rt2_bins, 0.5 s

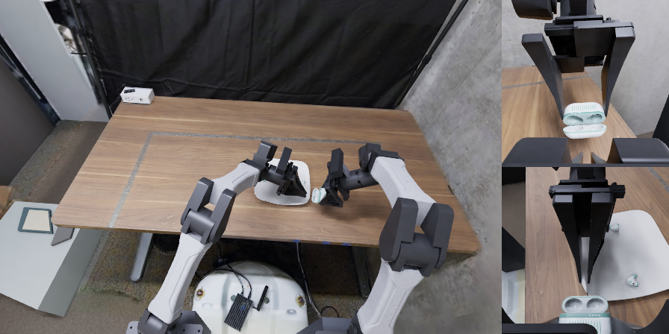R 412 -206 102, 15 72 -67, 97 -23 -3, 58. L 428 -141 82, -28 -95 -15, -96 29 -1, 9. Camera -54 44 826, 62 0 -78, 4 -100 3

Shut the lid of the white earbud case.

0 128 128 128 128 127 129 89 128 127 118 149 140 144 225
